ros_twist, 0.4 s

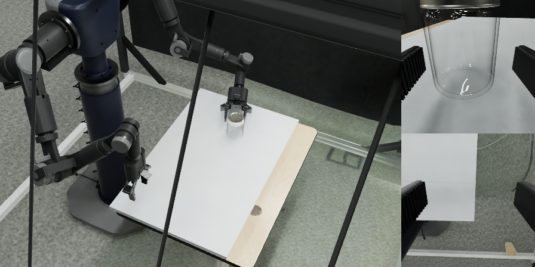R 459 -417 165, -2 1 -100, 1 -100 -1, 75. L 572 186 49, 32 -94 -10, -95 -32 -1, 74. Camera 1166 -1323 1587, -32 63 -71, 89 45 0

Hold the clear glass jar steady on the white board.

right_twist: {linear: {x: 0.000, y: 0.000, z: 0.000}, angular: {x: 0.00, y: 0.00, z: 0.00}}
right_gripper: {position: 0.075}
left_twist: {linear: {x: 0.018, y: -0.029, z: -0.005}, angular: {x: 0.00, y: 0.00, z: 0.00}}
left_gripper: {position: 0.074}
